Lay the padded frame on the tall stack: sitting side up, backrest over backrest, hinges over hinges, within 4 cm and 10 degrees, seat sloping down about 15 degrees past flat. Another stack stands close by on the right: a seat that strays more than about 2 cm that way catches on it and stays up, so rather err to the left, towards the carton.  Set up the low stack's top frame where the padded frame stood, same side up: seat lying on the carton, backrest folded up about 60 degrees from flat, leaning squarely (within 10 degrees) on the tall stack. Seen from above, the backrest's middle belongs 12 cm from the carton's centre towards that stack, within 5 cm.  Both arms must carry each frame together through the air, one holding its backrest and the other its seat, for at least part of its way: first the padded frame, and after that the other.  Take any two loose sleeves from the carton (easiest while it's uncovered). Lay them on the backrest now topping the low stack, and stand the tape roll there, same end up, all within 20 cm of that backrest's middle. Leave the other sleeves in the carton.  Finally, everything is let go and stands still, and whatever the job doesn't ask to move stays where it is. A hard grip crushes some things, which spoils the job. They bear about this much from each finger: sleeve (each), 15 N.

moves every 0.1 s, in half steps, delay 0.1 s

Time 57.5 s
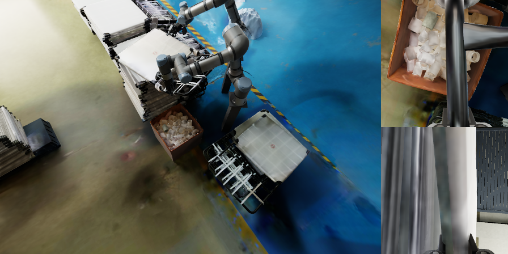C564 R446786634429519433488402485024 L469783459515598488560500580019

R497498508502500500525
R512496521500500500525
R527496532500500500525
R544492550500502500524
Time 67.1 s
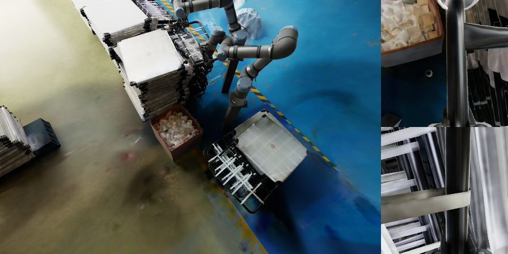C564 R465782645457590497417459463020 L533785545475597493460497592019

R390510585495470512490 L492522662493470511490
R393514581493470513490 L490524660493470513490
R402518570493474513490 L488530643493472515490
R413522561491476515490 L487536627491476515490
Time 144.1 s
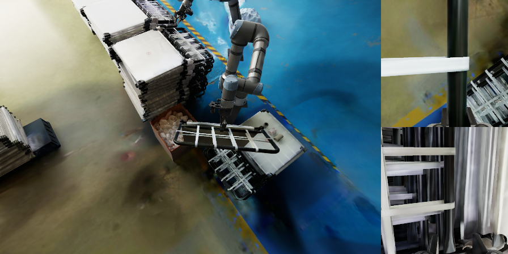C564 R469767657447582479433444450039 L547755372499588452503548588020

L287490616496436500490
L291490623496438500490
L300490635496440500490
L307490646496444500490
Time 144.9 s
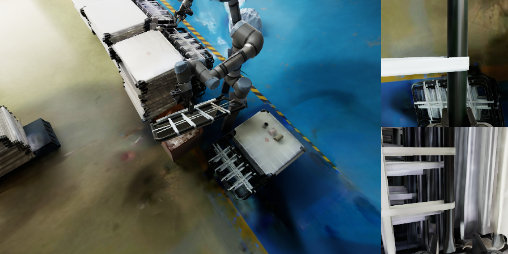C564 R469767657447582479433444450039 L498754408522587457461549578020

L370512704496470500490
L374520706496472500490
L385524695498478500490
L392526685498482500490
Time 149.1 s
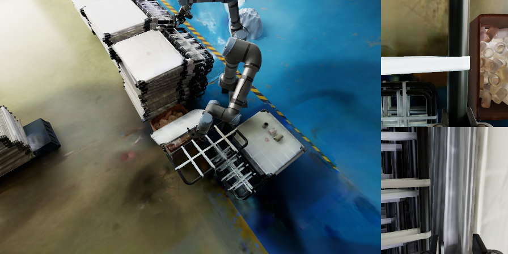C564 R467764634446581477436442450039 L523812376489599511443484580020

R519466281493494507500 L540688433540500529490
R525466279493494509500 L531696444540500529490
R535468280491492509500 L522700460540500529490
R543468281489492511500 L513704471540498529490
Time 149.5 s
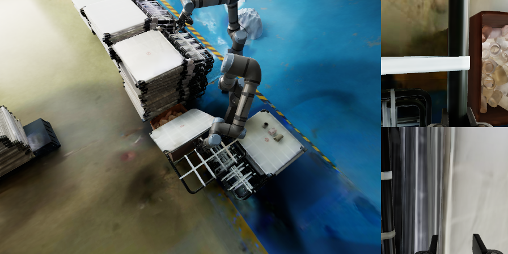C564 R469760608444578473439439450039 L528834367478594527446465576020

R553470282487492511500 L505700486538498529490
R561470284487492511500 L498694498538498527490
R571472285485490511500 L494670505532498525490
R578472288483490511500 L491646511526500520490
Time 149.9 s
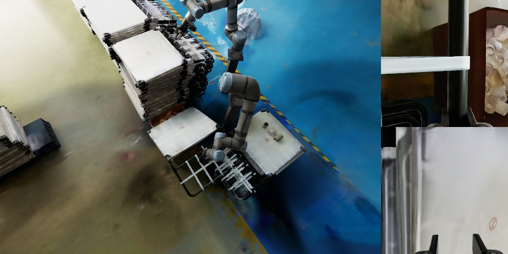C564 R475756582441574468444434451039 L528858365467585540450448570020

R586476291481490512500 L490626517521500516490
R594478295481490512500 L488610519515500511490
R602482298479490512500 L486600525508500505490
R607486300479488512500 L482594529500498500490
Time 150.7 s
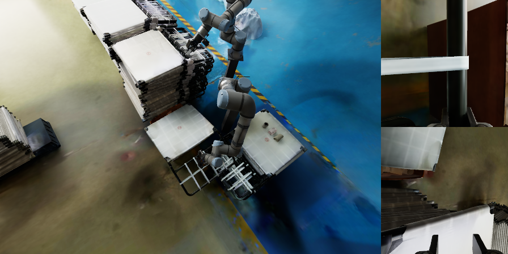C564 R498754533437560451456420459039 L525882369464583542452445568020

R538634359478494550500 L483578533477500482490
R519660377483494559500 L485576531477500482490
R506668408495490558500 L485576529477500482490
R500668432505488557500 L487576529477500482490
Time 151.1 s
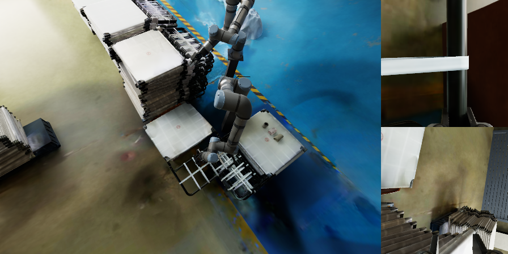C564 R502771515428541444476409465039 L523890371471590533448456573020

R498642458510490547500 L488572527479500482490
R496616476513490539500 L490568525479500484490
R499578488512494527500 L492552521485500489490
R499548494509496517500 L494536518491500493490
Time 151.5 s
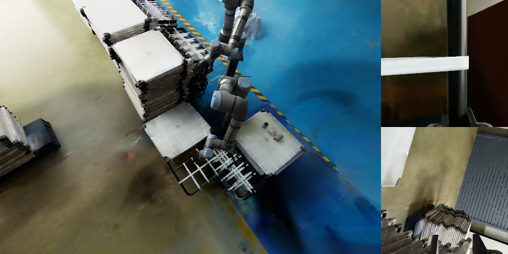C564 R502787510424529442495408461039 L522898373478595524445468577020

R500526498505498508500 L497524516
R500514498 L499516514
R500508498 L499512512
R500504500 L499510512
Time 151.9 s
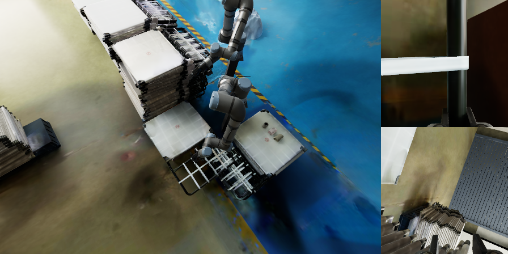C564 R502790510423527442499409459039 L521900373480596521445471578020

L499508512
L499508512
L499508512
L499508512
R502504504501500506517 L499506512504500500527
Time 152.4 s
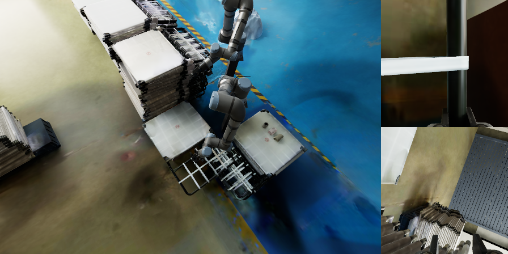C564 R502791510423527442499409459039 L521900373480596521445471578020

R503508510503500512517 L499506512504500500527
R508524521508502525517 L503488508504500500527
R514540529511504535517 L508472505504500500527
R525572536510506543509 L506442482500508500518
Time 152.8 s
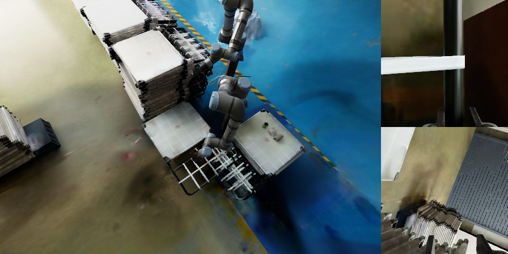C564 R503793512420521443507410456056 L521899374480595522445470578046

R533598541510508549500 L503420464496518502500
R535628535500508546500 L486420433490540503500
R534648525492506542500 L466426405484560505500
R528662506484502527500 L452438385478576504500
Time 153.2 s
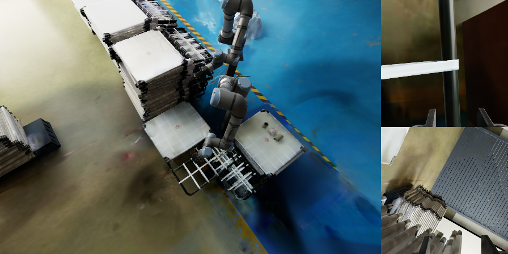C564 R506808515416506446523414455056 L520889366482596521457473586047

R521670488475498514500 L438448374475586506500
R518674473472494500500 L435460366473590506500
R517678463471488491500 L431472364473594506500
R520680460471486483500 L433490364473594506500
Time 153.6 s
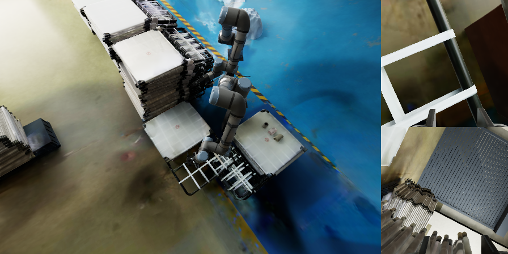C564 R509829513417498444526410465056 L513883349486598515492484598047

R522680458472482480500 L434504362473596506500
R525682462472482476500 L434520360473596508500
R527682466472480474500 L434532358473596508500
R530684472472480472500 L436546358473596508500
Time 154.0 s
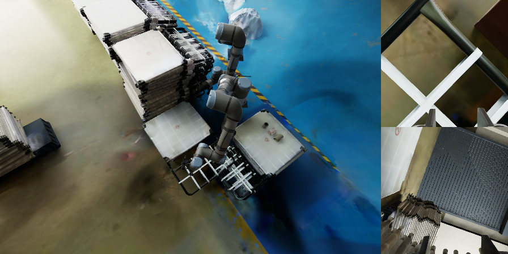C564 R511848509421499439520405476056 L506883333488599509527495596047

R532684479474480470500 L436558356473596506500
R533684485475480468500 L441564365473590506500
R535684491477480468500 L445566371475586506500
R536676497479482468500 L455560394480572504500
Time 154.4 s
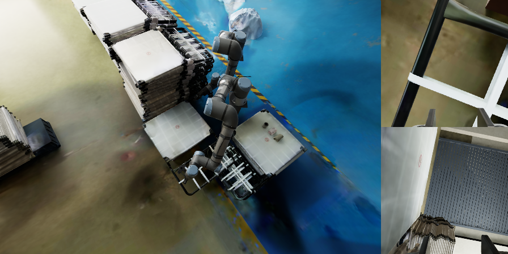C564 R516873506427502432508401488056 L497889313487599501565508576047

R536666501479484468500 L461552414484560503500
R532640505482486472500 L475540446490540501500
R528614506486488477500 L484530471494524501500
R518578506491492483500 L493522487498514500500
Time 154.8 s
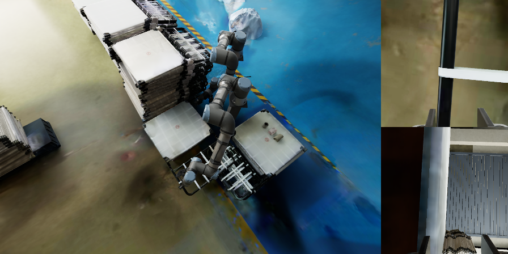C564 R520890506432505427496400496056 L493893304486599498578513561047

R512548503495496490500 L496518498500506500500
R506526503497498494500 L500516504
R502512500 L499514506
R500506498 L499512508
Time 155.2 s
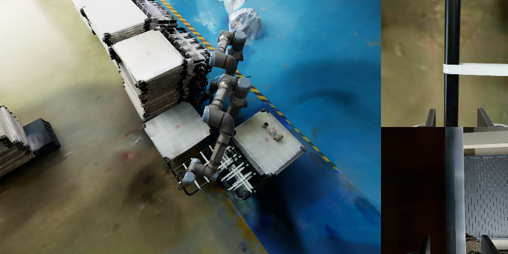C564 R521895507433506426493400497056 L493894304486599497579513559047

R500502498 L499510506
L500506504
hold
hold
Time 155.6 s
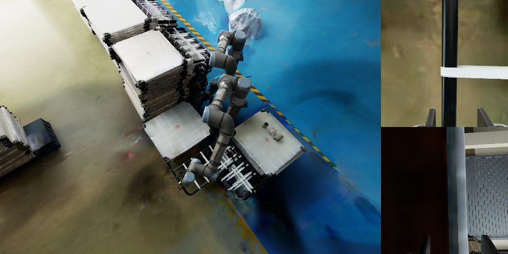C564 R521895507433506426493400498056 L493895304486599498579512559047

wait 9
R497498490 L498504496500502502500
R492496481 L497512494
R483496464500502502500 L491530489500504504500
R474494450 L487550485500506504500
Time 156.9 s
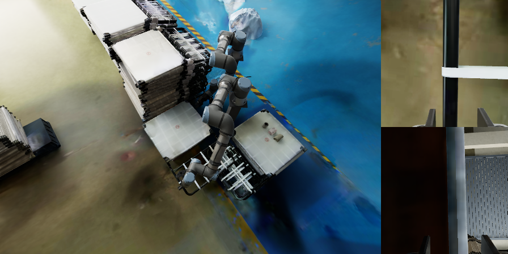C564 R520895505433506426493400498056 L492896303485599498580513559047

R469496445 L485562489
R465498445 L487566491
R464498451 L488560495
R466500457 L490554499
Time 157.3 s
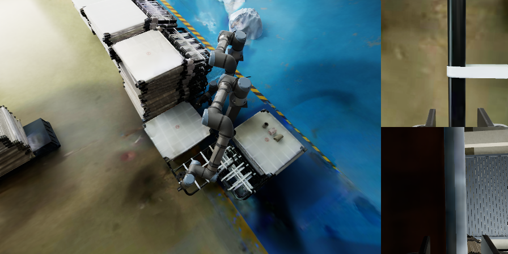C564 R516894498432506427494400498056 L491902302484599498581514558047

R469500461 L492548501
R471502465 L494542503
R480502476 L496532504
R485502483 L496524504
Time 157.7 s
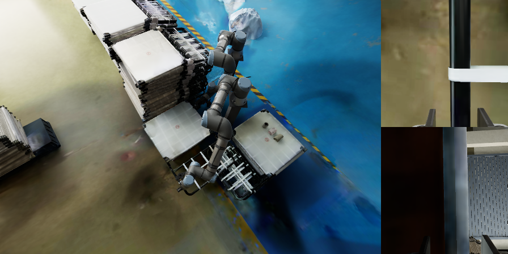C564 R513895495432506427494400498056 L490906302484599498581514557047

R493500491 L498516504
R496500496 L498512504
L500510504
L500508504
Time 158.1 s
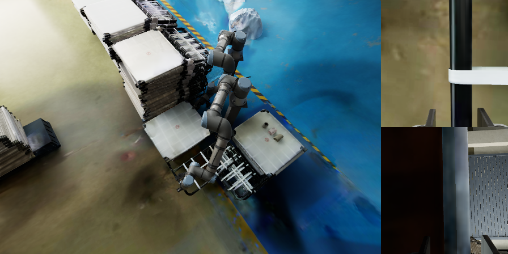C564 R512895494432506427494400498056 L490908302484599498581514557047

L500506504
L500504504
hold
hold
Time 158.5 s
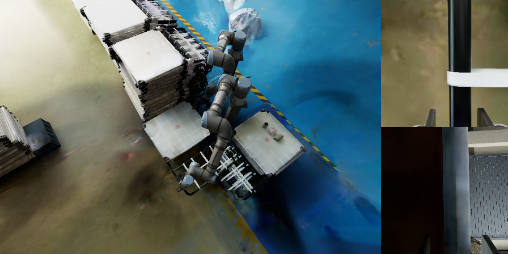C564 R512895494432506426494400498056 L490908302484599498581514557047

hold
hold
R500500500500502500460 L500500500500500500460
R500500500500502500460 L500498498500500500460
R500502500500502500460 L500498498500500500460
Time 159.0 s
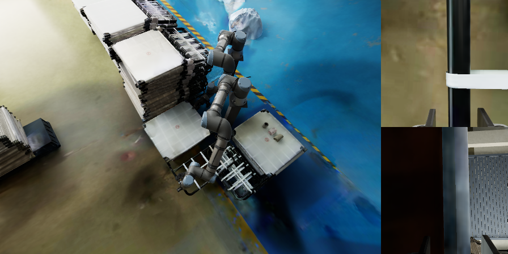C564 R512895494432506427494400498056 L490909302484599499581514557046

hold
R500502498500500500460 L500498498500500500469
R500502500500500498468 L500498498500500500482
R500502500500500498481 L500498498500500500481
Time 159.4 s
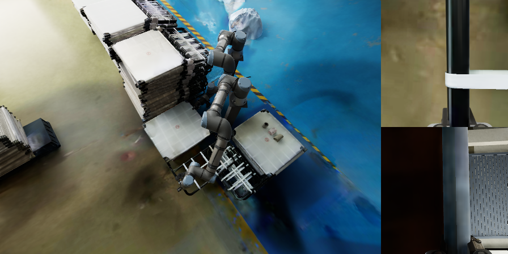C564 R512895494432506427494400498020 L490909302484599499581514557019

R500502500500500498481 L500498498500500500481
R500500500500500500480
hold
hold
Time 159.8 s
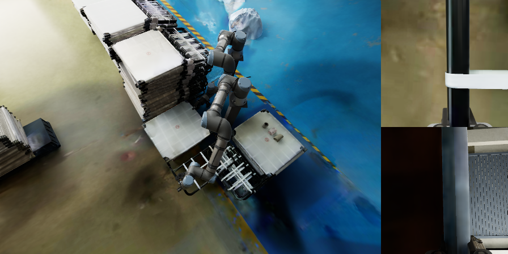C564 R512894494432506427493400498020 L490908302484599499581514557019

R500490502 L500494498
R500482502504500502490 L500486498496500498490
R500462504506500504490 L502472500492500495490
R499444506509500507490 L502460500491500493490
R497414510513498509490 L499442506489500493490
R495390516519498514490 L497434512487500493490
R494368520523498516490 L496434522489498493490
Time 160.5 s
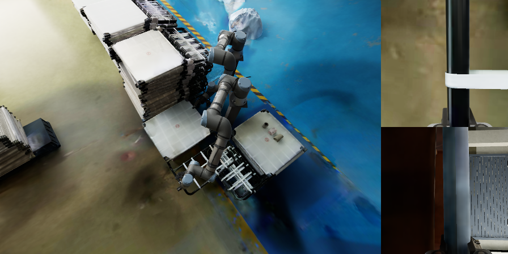C564 R512887494432508427496400493020 L491904303487599496581513557019

R496354522527498518490 L496436528489498493490
R498346528528500520490 L497442540492498495490
R501344534528502522490 L496446548494498497490
R502344542528504524490 L497452562
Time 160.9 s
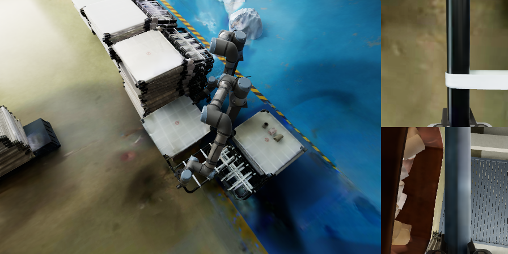C564 R511868498431511428505402480020 L490897308490599491581513557019

R504344550528506526490 L498456574496498498490
R507344555528508528490 L495458584
R507344557528510530490 L492460594
R507344555529510535490 L486464599
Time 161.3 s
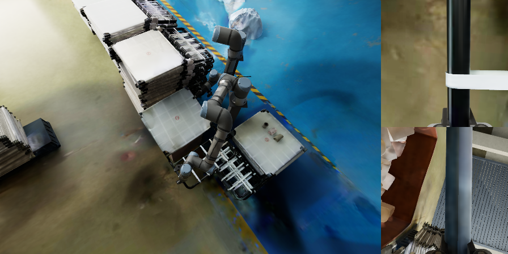C564 R512849504428511432515406468020 L490892317491599490581513557019

R508344553531512537490 L479468603
R508346543531512539490 L469474604498500500490
R509346533533512541490 L463480603
R512352523533512541490 L457482603
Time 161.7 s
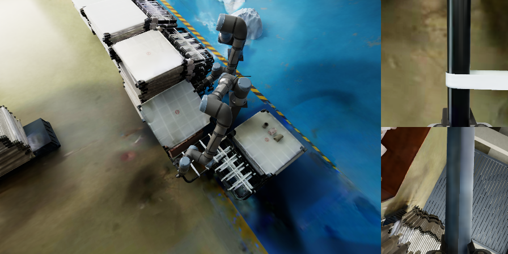C564 R513833509424509436526414457019 L487889328491599490581513558019

R513356515532512543490 L453486600496500500490
R513362511532512543490 L447486602
R511370509530514545490 L443488604
R501382514528514545490 L430490610498500498490
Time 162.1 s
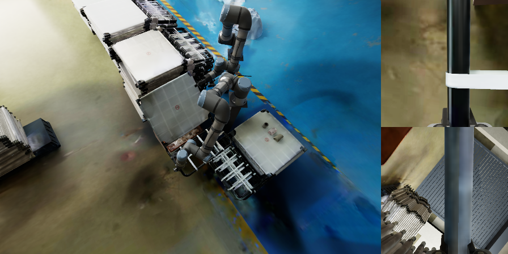C564 R514815511419503442539428443020 L481888341491599489581514557019

R490396521524512546490 L420492616
R473416530518512544490 L408500619
R461436535515510541490 L400508618498500498490
R442466545509510535490 L396520608
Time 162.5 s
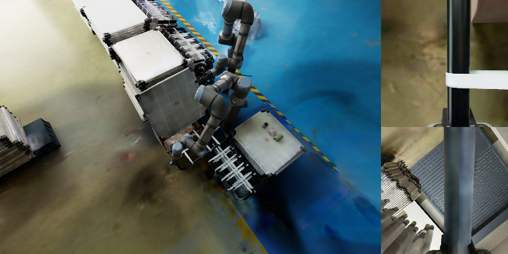C564 R513805514417494445547440435020 L472888353492599488581513557019

R429490550506508529490 L395530599
R432512548502506518490 L411538579
R436524543501504512490 L425540560
R449528534499502508490 L444536541
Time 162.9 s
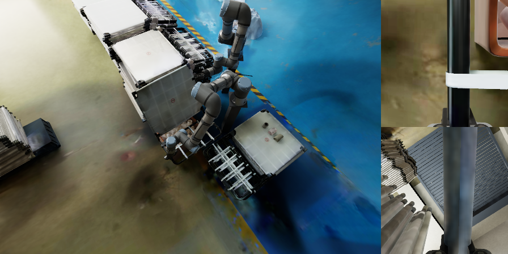C564 R505804519416486447551447432020 L460891364492599488581513557019

R458528523 L460532527
R467526515 L471530516
R473526510496500502490 L477528508
R482518504 L484522505
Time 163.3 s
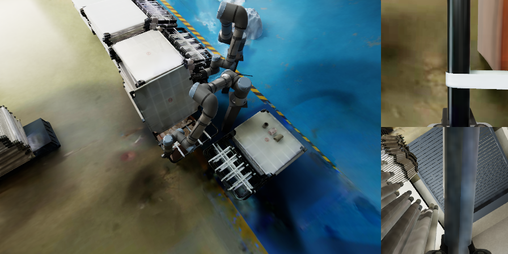C564 R500808522416485448552448432020 L455895367492599488581513557019

R488512503 L490514503
R492504501 L494508501
R494500499 L498504502
R496498500
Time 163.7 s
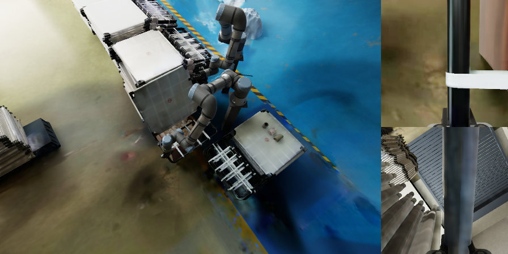C564 R499810523416485448552447432020 L454897367492599488581513557019

R498498500
hold
hold
hold
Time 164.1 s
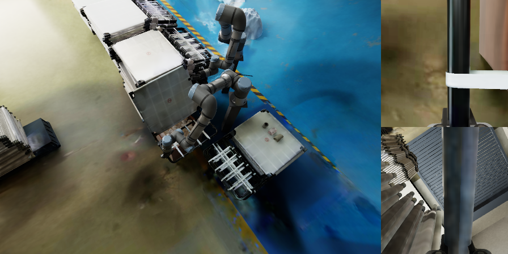C564 R498810523416484448552447433020 L454897367492599488581513557019

R500498500500500500540
R500498500502500500540
R500500500502500500540
R500500500502500500540
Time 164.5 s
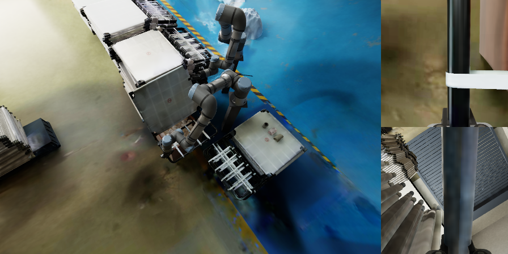C564 R498810523416484448552447433030 L454897368492599487581514557019

R500500500502500500540
R500502500500500498532
R500502502500500498518
R500502502500500498511
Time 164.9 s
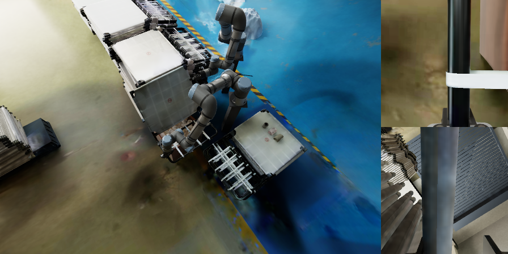C564 R498809522416484448552447433064 L454897368492599487581514557019

R500502502500500500509
hold
hold
hold
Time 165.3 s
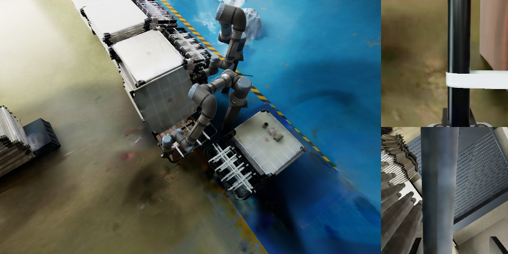C564 R498809523416484448552447433070 L454897368492599487581514557019

hold
hold
hold
R512504505 L500500500500500500531
